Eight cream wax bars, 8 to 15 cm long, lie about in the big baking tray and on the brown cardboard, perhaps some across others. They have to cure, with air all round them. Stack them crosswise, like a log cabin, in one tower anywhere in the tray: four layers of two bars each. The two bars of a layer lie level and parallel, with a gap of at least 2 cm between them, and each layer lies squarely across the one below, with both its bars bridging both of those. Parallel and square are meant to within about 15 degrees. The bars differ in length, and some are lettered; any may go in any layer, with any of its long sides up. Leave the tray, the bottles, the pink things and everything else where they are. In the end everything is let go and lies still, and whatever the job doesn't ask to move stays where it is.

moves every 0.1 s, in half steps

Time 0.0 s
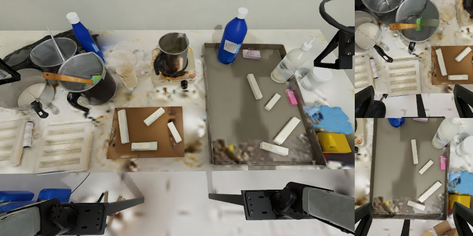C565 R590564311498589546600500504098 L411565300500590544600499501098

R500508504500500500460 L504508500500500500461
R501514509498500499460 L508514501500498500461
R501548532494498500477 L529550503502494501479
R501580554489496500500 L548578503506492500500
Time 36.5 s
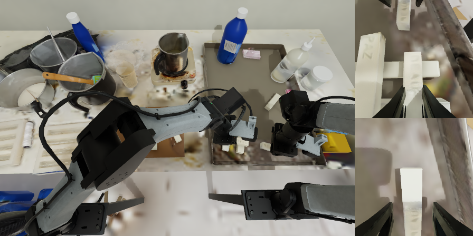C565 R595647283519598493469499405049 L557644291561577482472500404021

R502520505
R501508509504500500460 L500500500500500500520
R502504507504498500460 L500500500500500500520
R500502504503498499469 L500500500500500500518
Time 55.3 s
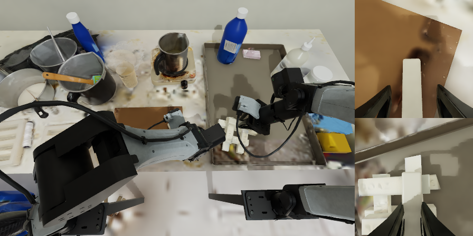C565 R559633303458590512530502595022 L499648302473577557590499544047

R500502500500500500519 L499506497499500502460
R500502500500500500517 L501502498500500500463
L501500498500500500480
L501500498500500500480
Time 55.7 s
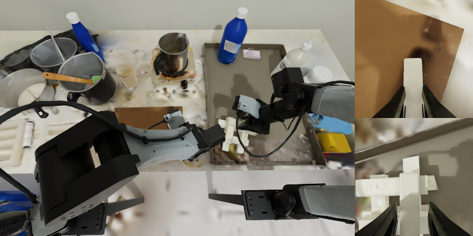C565 R559633304458590513530500595039 L499649302473577557590500544021

L501500498500500500480
R501490498 L501492498
R501480498 L501482498
R500444500 L500440500
R501406503 L500398500
R508386529 L515356499501514498490
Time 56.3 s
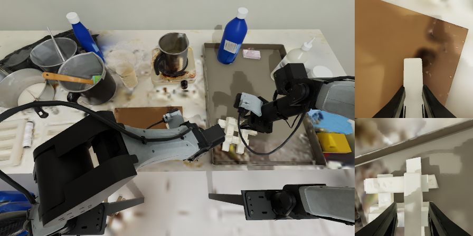C565 R559627305458590512530501595039 L498645301470578556590504543021

R515388544 L536322501503528493490
R533428575498496499519 L563342498503560493490
R548466600494494498519 L583382491501586496490
R553492614494494500510 L603434482500610500490
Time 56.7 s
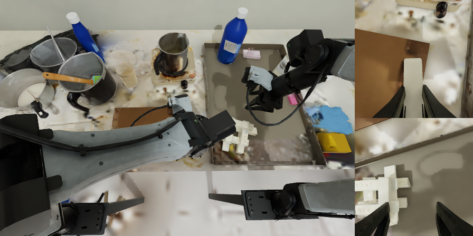C565 R563616320459590514531500595057 L505626302488578561598501518021

R550496611496492499500 L617466478500626500490
R533488575500492500500 L633472482502634494490
R521482545502492501500 L648460488503638486490
R511484511499494502500 L658444490505640481490
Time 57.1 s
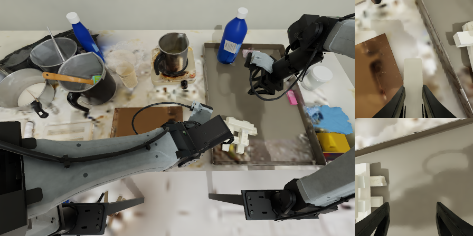C565 R568617333460591512528500596058 L518630296519583552590505458021

R506488500 L658436490507640477490
R506490500 L652438488507640477490
R506490500 L654442484507642477490
R506490502 L652450477506644479490
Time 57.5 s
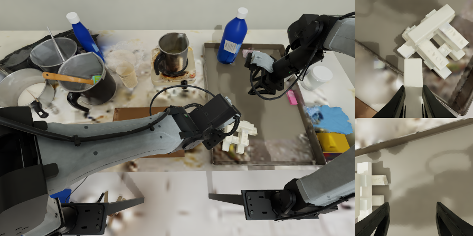C565 R568617333460591511527501596058 L537627296549583527548500412021

R505490504 L641458468503644480490
R505490504 L616470461502630484490
R501494503 L591482458499616487490
L552502458497586490490
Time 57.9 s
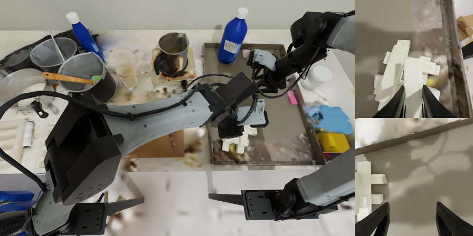C565 R569616333459591511527500596058 L556628294559581495491500400021

L527516463497558492490
L504510472495534492490
L508494486498520489490
L515478495499512487490
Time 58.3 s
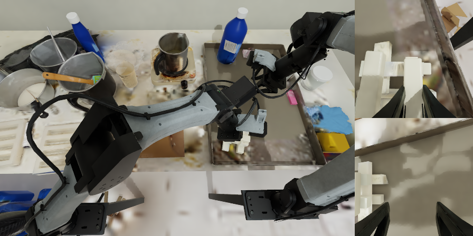C565 R569616333458590511527501596058 L556633290555582483474498403021

L513476499499508487490
L515476499499506487490
L513476499498506489490
L513476501498504489490
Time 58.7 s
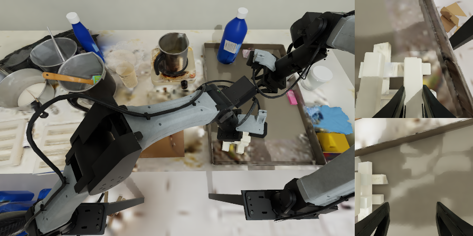C565 R569616333458590511527501596058 L556633290556581483473498404021

L515476501496504488490
L512476502498504489490
L512478502500502489490
L511482504501502492490
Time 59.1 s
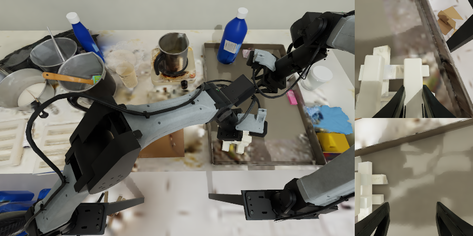C565 R569616333458590511527501596058 L557632290558579480471497404021

L510484502502500494490
L507488503
L505488504
L506490502
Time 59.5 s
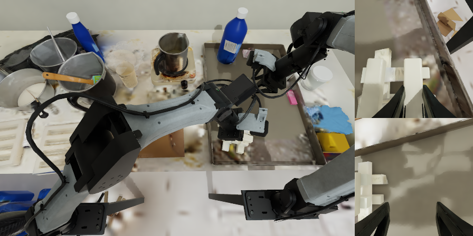C565 R569616333458590511527501596058 L558631290559578480471497404021

L504490501
L504492501
L502494501
L500496500
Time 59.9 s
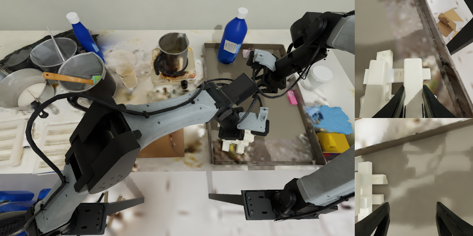C565 R569616333458590511527501596058 L558630290559578481471498404021

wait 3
L498502499
L499504502500502500490
L499516502
L499524502
L497528501
L496532499500504500490
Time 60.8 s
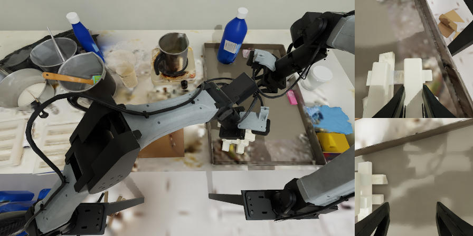C565 R569616333458590511527501596058 L559630291561577481471500404022

L494534498
L491536496
L490536494496502505490
L490536494496502505490
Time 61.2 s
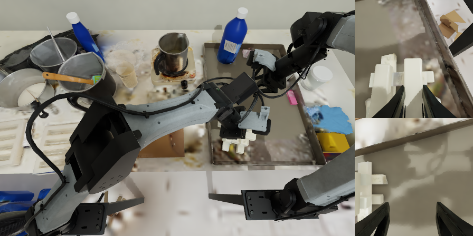C565 R569616333458590511527500596058 L560630291562577482471501404021

L488536493495502507490
L488536493495502507490
L490534494495502507490
L491530495496502505490
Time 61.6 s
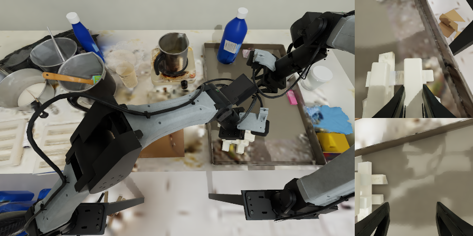C565 R569616333458590511527500596058 L559632291561577481470500405022

L493524497497502503520
L494512498497500501520
L499500502498500499518
L501494503
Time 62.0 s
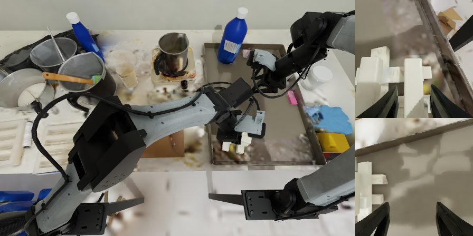C565 R569616333458590511527500596058 L558635290559578479469498405040

L501494503
L501496503
L502486501
L502476501
L502438501
L502398501
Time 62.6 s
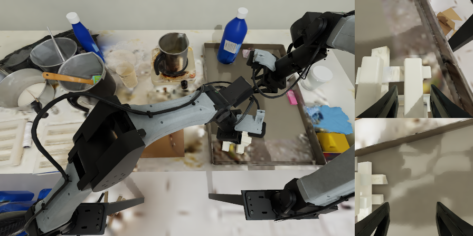C565 R569616333458590511527500596058 L558633290559578479469497405040

L481370493
L458362480
L411388458499498502518
L383410442502498501518
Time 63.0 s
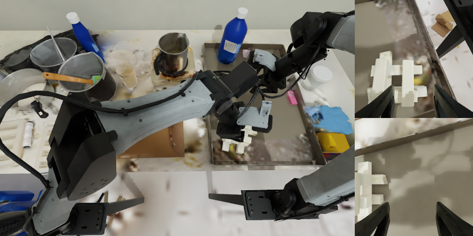C565 R569616333458590511527500596058 L551619287558579479470496405053

L387440444503498499510
L416454462507498494500
L463464486508498490500
L484470496507500492500
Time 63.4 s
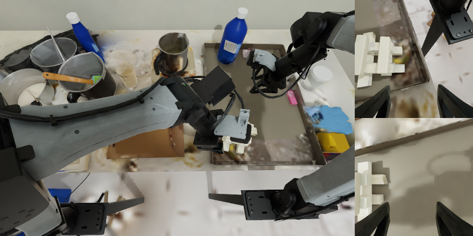C565 R569616333458590511527500596058 L537616280557580479471495404058

L499470502507500492500
L500470500507500492500
L500472500507500494500
L498470499505500493500
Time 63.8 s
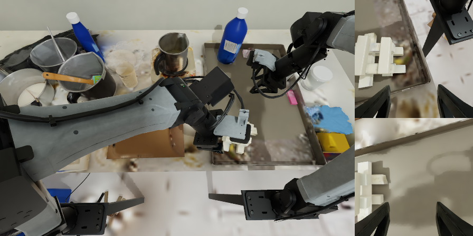C565 R569616333458590511527500596058 L537615280558579479471496404058

L500470500504500495500
L498478499
L498492499
hold
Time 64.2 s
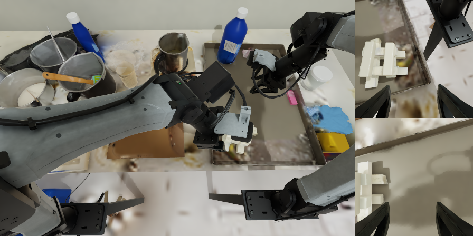C565 R569616333458590511527500596058 L537611281560578481471499404058

L498506499
L498506499
L498506499
L498506499
L498506499
L498506499
L498504499
L500504500
L500504500
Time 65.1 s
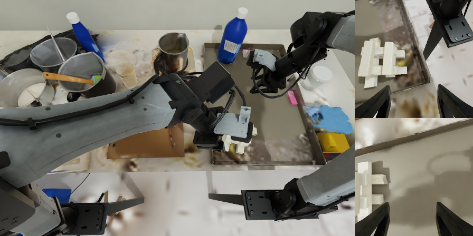C565 R569616333458590511527500596058 L537611280560578481471498404058

L499504502
hold
hold
hold
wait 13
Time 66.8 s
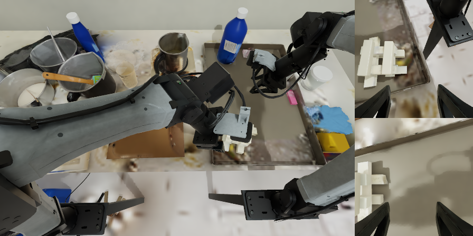C565 R569616333458590511527500596058 L537612280559578480471498404058

done
